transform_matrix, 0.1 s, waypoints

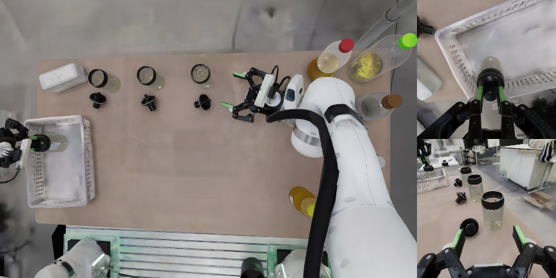R 605 -160 92, 35 90 -25, 93 -36 0, 82. L 449 442 138, 0 0 -100, -96 28 0, 22. Camera 449 -206 852, 1 14 -99, 0 -99 -14
right matrix: 0.086 0.932 0.353 0.605 0.233 -0.363 0.902 -0.160 0.969 0.005 -0.249 0.092; gripper: 0.082
left matrix: -0.282 -0.959 0.002 0.449 -0.959 0.282 0.004 0.442 -0.005 -0.001 -1.000 0.138; gripper: 0.022

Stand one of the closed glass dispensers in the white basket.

right matrix: 0.090 0.925 0.368 0.611 0.224 -0.379 0.898 -0.160 0.970 0.001 -0.242 0.086
left matrix: -0.281 -0.960 0.001 0.449 -0.960 0.281 0.003 0.442 -0.004 0.000 -1.000 0.138; gripper: 0.000
